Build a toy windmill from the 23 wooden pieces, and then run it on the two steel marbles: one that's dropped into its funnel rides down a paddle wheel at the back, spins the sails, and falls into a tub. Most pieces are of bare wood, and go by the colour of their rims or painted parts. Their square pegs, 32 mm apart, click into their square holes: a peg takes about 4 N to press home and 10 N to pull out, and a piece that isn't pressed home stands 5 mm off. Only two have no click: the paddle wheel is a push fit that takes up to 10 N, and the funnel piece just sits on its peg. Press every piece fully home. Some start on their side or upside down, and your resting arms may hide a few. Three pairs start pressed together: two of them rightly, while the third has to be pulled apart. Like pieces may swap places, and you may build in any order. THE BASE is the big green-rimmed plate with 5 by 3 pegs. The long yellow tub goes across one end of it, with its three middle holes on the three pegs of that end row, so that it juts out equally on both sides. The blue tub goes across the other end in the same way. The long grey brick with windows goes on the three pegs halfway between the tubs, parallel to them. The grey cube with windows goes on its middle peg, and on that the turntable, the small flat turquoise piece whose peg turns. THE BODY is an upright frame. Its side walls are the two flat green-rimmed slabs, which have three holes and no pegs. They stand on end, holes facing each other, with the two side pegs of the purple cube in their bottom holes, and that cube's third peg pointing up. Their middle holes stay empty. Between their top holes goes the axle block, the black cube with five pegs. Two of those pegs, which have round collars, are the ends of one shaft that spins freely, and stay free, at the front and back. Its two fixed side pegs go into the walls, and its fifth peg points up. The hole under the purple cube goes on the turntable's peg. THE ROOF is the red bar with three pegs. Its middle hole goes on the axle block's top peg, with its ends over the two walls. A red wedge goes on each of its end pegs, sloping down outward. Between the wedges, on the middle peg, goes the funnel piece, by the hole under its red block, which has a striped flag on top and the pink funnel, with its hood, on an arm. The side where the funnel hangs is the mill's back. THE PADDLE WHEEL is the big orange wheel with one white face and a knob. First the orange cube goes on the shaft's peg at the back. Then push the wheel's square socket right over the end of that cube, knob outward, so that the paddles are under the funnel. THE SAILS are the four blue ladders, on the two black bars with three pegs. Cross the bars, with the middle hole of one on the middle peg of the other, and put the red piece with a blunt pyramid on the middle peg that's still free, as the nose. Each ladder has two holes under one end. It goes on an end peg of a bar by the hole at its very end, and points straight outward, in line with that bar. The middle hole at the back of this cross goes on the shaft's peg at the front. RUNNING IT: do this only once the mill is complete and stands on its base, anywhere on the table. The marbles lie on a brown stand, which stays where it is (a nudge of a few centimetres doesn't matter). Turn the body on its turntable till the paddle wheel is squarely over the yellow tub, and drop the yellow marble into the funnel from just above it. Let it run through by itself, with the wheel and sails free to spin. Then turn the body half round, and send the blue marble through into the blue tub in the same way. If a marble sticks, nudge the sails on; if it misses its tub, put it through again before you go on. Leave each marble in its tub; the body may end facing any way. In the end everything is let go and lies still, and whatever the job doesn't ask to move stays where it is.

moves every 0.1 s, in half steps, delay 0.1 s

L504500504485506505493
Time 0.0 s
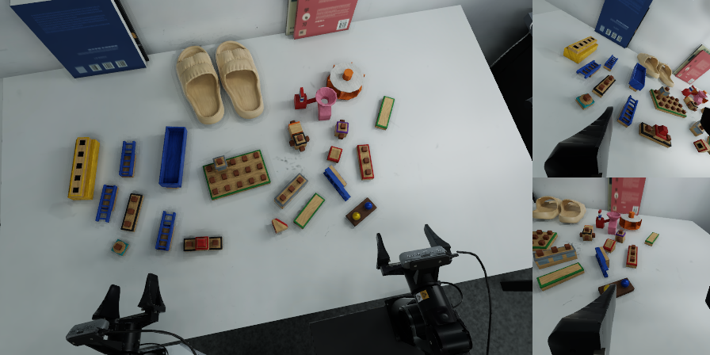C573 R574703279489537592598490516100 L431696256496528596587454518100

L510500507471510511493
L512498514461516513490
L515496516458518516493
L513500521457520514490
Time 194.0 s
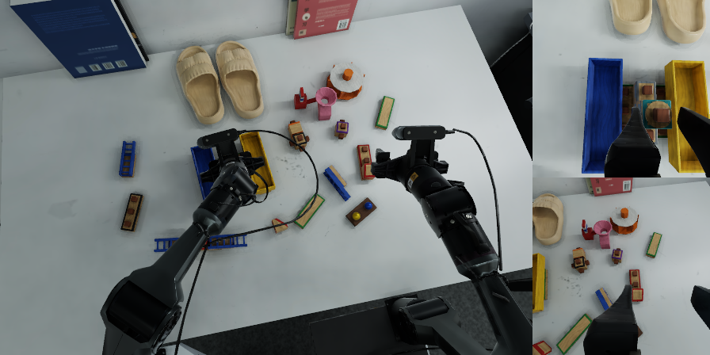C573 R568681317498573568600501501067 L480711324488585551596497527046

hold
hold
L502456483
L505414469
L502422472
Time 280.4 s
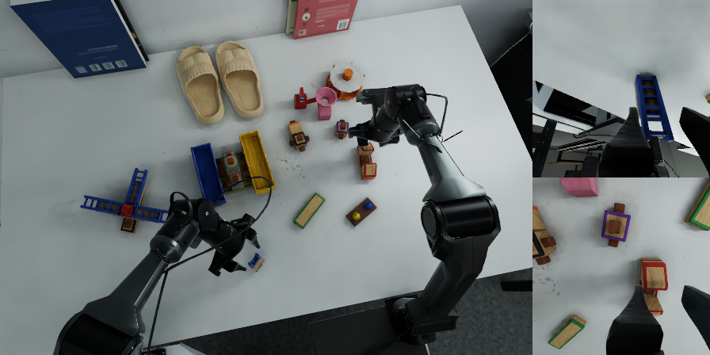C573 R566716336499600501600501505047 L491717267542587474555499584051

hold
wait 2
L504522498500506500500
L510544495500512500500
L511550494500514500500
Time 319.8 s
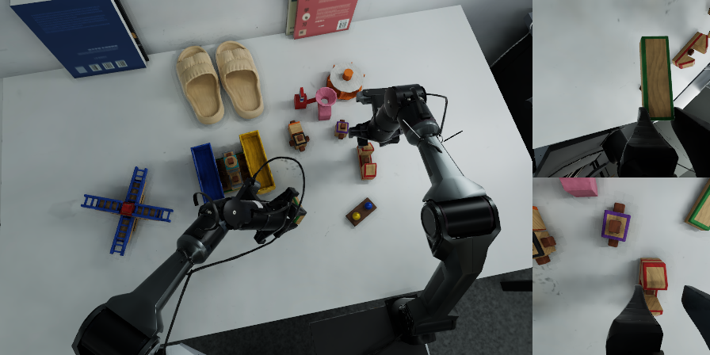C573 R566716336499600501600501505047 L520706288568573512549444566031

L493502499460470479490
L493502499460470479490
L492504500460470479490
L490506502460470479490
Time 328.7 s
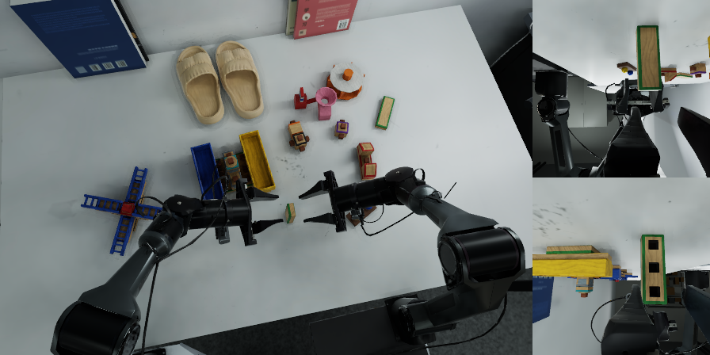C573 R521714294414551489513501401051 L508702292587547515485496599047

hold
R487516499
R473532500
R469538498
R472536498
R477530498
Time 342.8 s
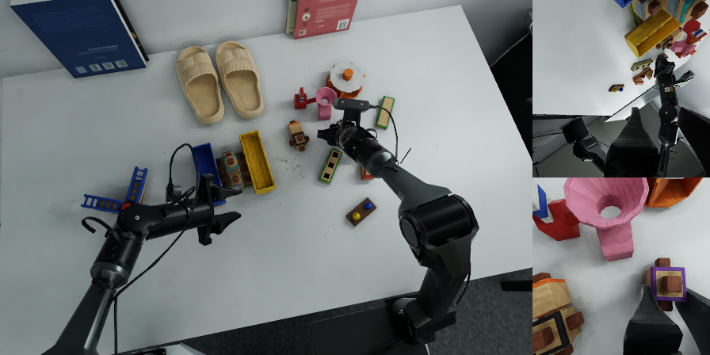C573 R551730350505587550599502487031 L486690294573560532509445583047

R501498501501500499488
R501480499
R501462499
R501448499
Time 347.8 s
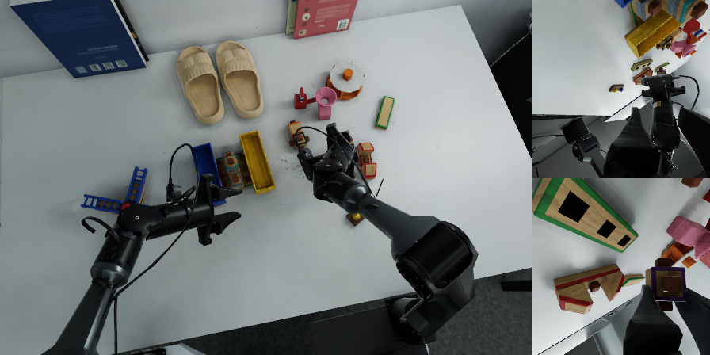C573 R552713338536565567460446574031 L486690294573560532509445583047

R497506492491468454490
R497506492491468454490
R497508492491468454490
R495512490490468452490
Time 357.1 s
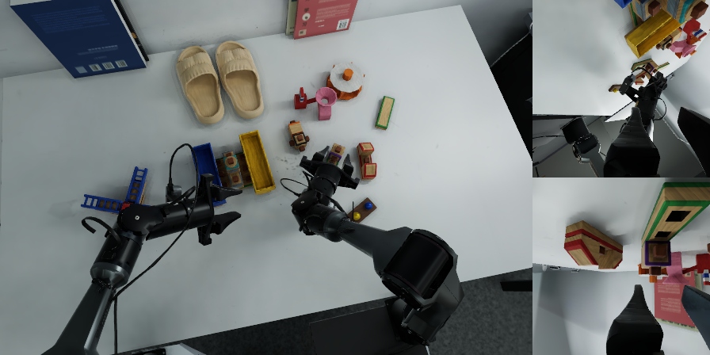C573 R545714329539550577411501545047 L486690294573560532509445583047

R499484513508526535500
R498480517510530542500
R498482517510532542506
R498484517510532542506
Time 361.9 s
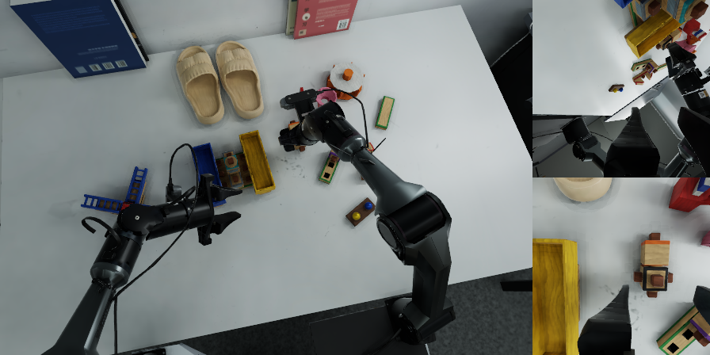C573 R523720342491597524596502528073 L486690294573560532509445583047

hold
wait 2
R500522503
R499544507
R499554507
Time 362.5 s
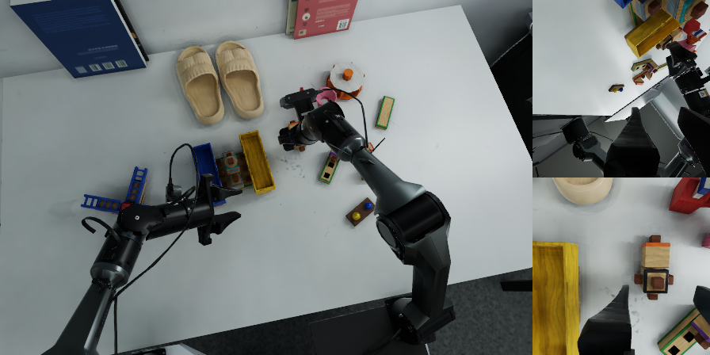C573 R523720342491596525596502528073 L486690294573560532509445583047

R501556501
R503548500
R503540500
R504526498
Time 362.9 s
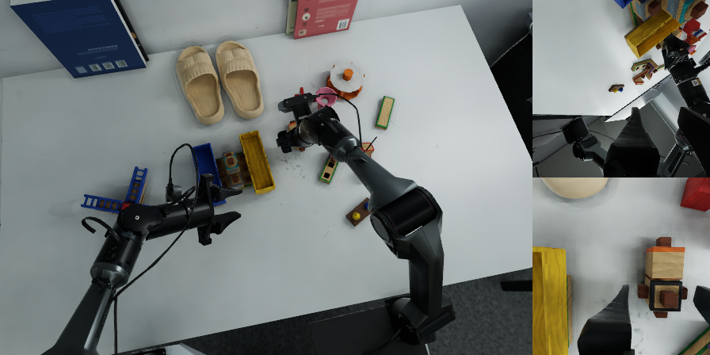C573 R522729344490596525596502528073 L486690294573560532509445583047

R507516496
R505510494499498499467
R505508494499498499467
R504508493497498497481
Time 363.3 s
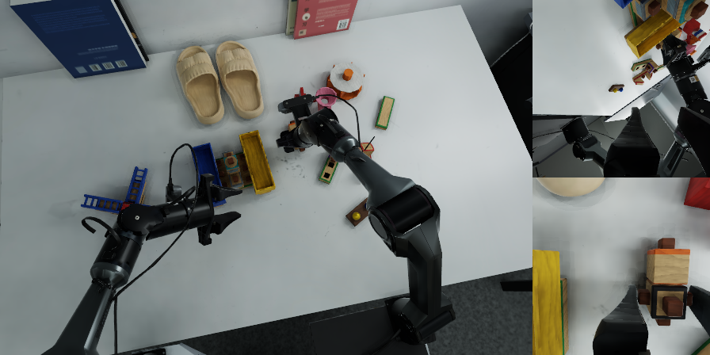C573 R522730345490596525596502528056 L486690294573560532509445583047

R504506493497500497488
R504506493497500497488
R504506493499500499487
R504486493
R504468493
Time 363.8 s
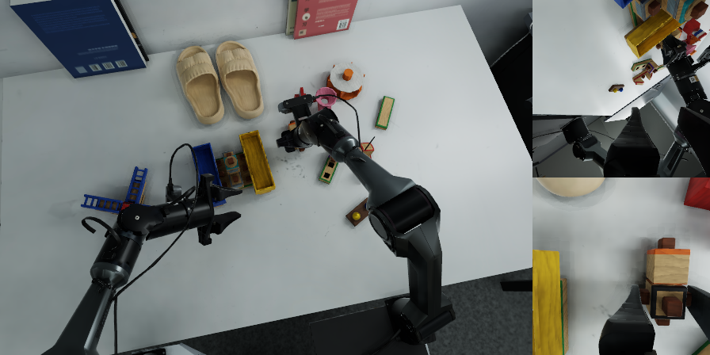C573 R522730345490596526596502528053 L486690294573560532509445583047

R504452493
R503438497
R497442506
R495456509
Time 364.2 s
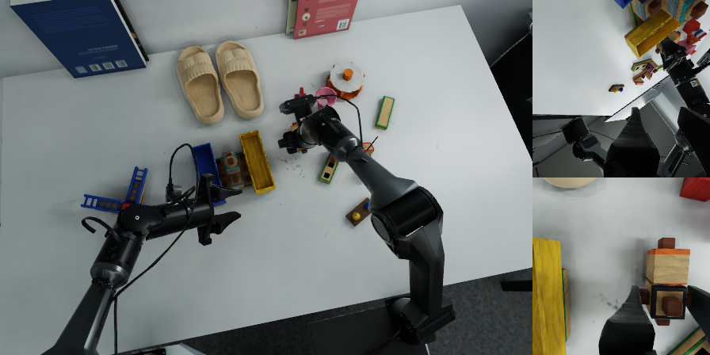C573 R523727342492597522596501527053 L486690294573560532509445583047

R495468509
R496474507
R496474507
R495474509
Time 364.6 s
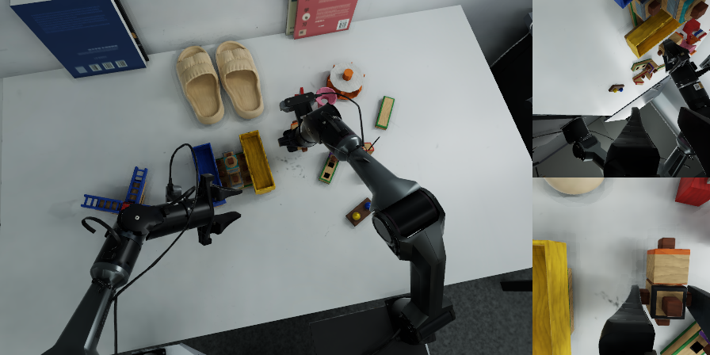C573 R523725343492597523596501527053 L486690294573560532509445583047

R496478507
R497486506
R499494501
hold
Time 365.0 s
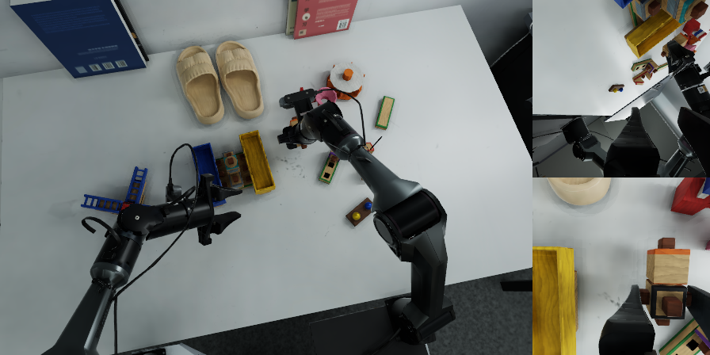C573 R523722344491597525596502527053 L486690294573560532509445583047

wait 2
R493506493499512499490
R485510486496526499490
R482514484497540500490
R481516482499542499490
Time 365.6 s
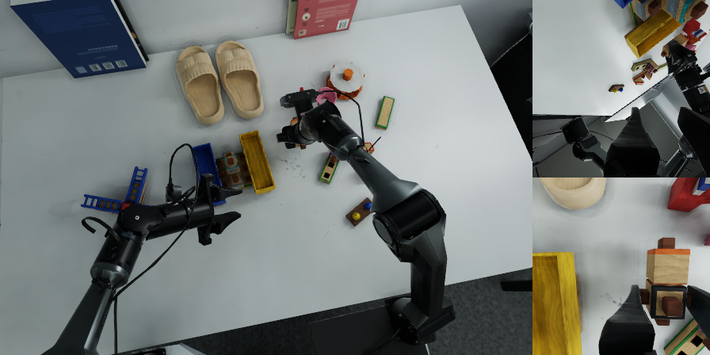C573 R522722343493597525598503519053 L486690294573560532509445583047

R485526484499540499490
R488532486499538499490
R494536489497528497490
R497538492498520496490
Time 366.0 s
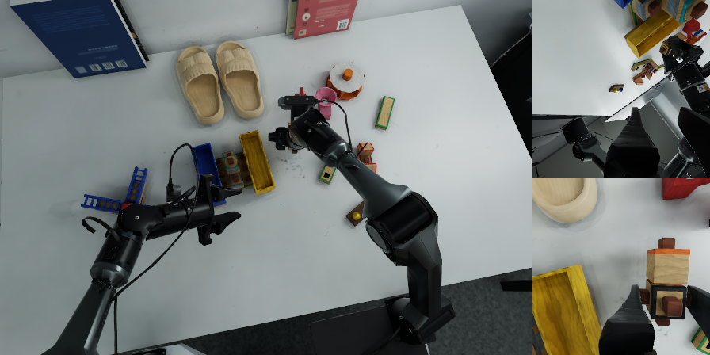C573 R518723341497596526600504497053 L486690294573560532509445583047

R498538493498514496490
R500530494498510496490
R501532496500506497490
R501534496
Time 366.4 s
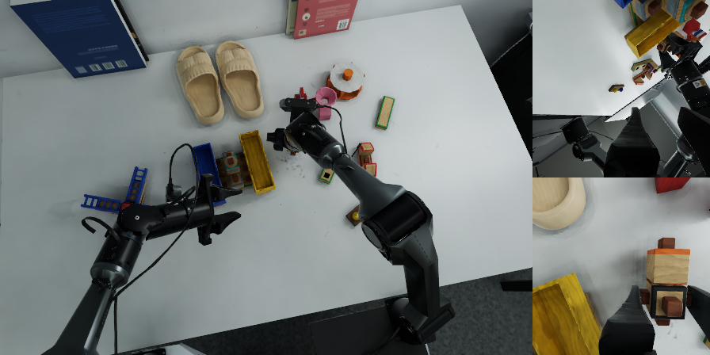C573 R518726341500597526599503489053 L486690294573560532509445583047

R501536496
R501532496
R501528496
R500524497
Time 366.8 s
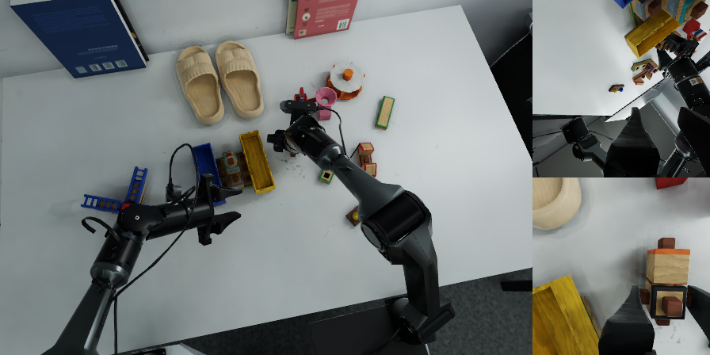C573 R519728341500596527599503488054 L486690294573560532509445583047

R500522497
R501520496
R500520497
R500516497
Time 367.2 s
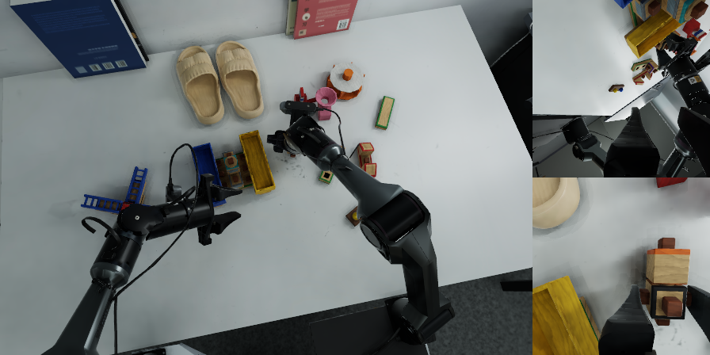C573 R519729341501596527599503488054 L486690294573560532509445583047

R500512497
R500506497
hold
hold
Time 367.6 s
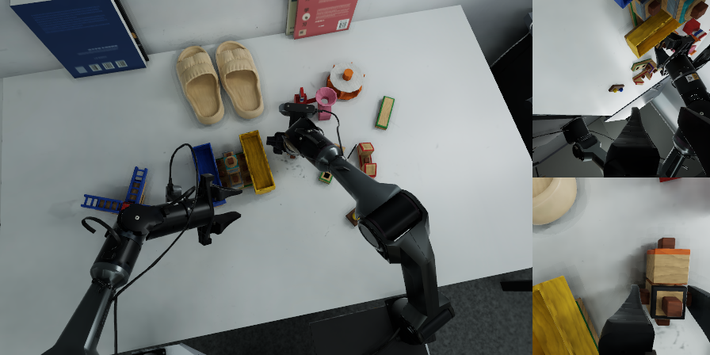C573 R519730340502596526599502488054 L486690294573560532509445583047

hold
R501502499499498499517
R501500499499500499517
R500500500499500499511
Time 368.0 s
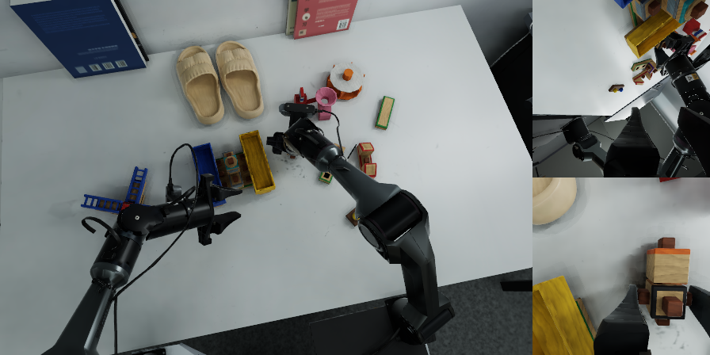C573 R519730340502596526599502488058 L486690294573560532509445583047

R500500500
hold
hold
R500450492
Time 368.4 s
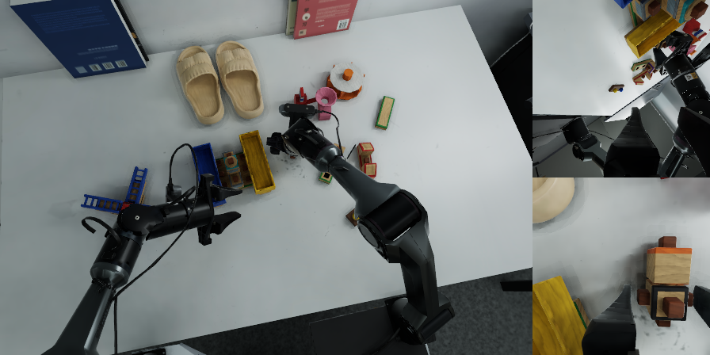C573 R519731340502597526599501488069 L486690294573560532509445583047

R498404485
R498414487
R496440493
R496474496
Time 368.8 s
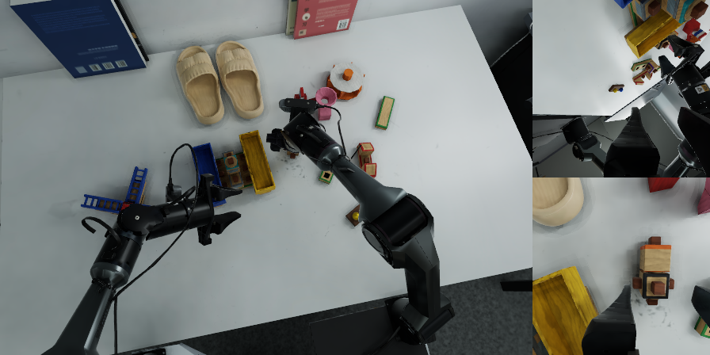C573 R519722339504597526599499488069 L486690294573560532509445583047

R497488497
R497490497
R499490499
R497490500
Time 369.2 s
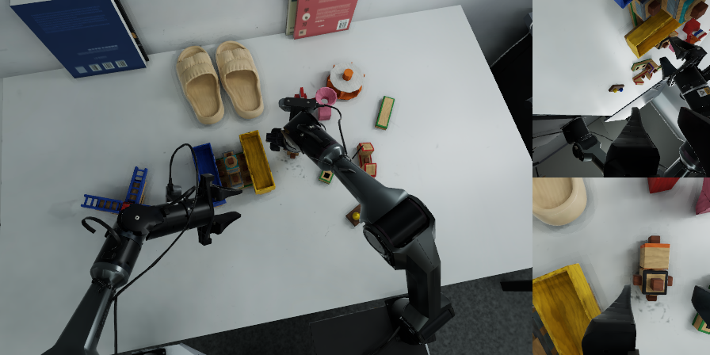C573 R519720338503597525599500488069 L486690294573560532509445583047

R499494501
hold
hold
hold
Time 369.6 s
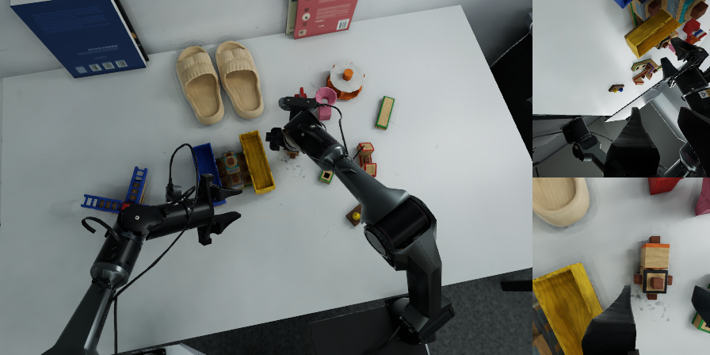C573 R518720338503597526599501488069 L486690294573560532509445583047

R503492503499484501500
R507488507497470503500
R512484508497460503493
R515486511496456502493
R515490511499454501492
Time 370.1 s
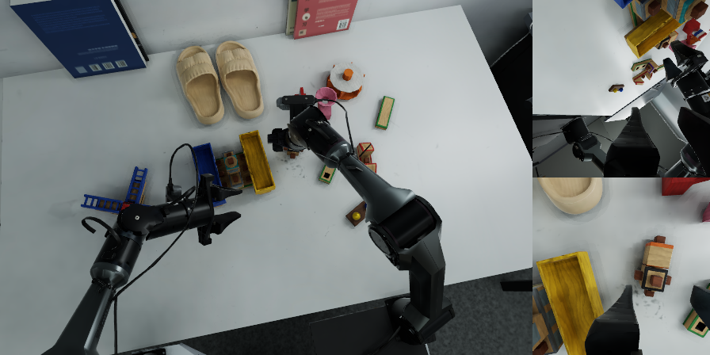C573 R518718338497597523600502505064 L486690294573560532509445583047

R512492508497454503495
R513492507499454504494
R513494507499454504500
R514494505502454504494
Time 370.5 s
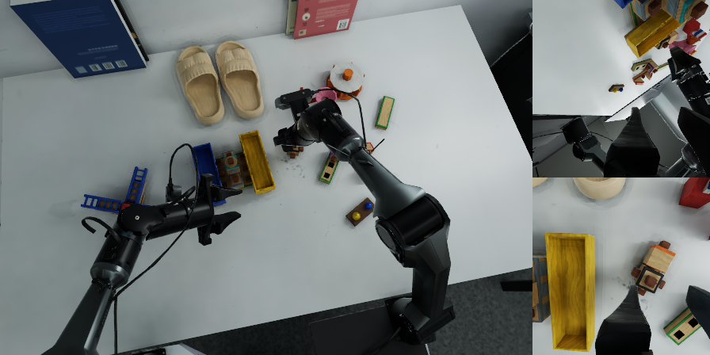C573 R520716339489597520595505532056 L486690294573560532509445583047

R514496502502456504495
R513500501502456504494
R514504500502456504500
R517508497502454504494
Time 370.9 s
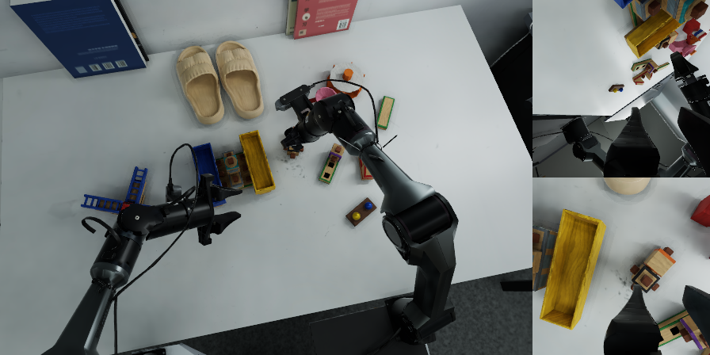C573 R521714340481597518585507553049 L486690294573560532509445583047

R518510495502454507495
R518512492502456507493
R518514492503456508495
R517516491504456507495
